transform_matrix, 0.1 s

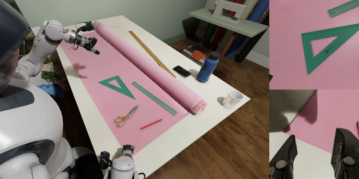R 312 -222 41, 36 44 -83, 52 64 56, 45. L 460 339 311, 78 -23 -58, -26 -96 3, 121. Camera 216 -409 748, 39 55 -74, 82 -58 0
right matrix: -0.777 0.519 0.357 0.312 0.630 0.643 0.435 -0.222 -0.004 0.563 -0.826 0.041; gripper: 0.045
left matrix: 0.571 -0.264 0.778 0.460 -0.131 -0.964 -0.231 0.339 0.811 0.030 -0.585 0.311; gripper: 0.121

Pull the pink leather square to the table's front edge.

right matrix: -0.777 0.521 0.353 0.311 0.629 0.646 0.432 -0.222 -0.003 0.558 -0.830 0.041
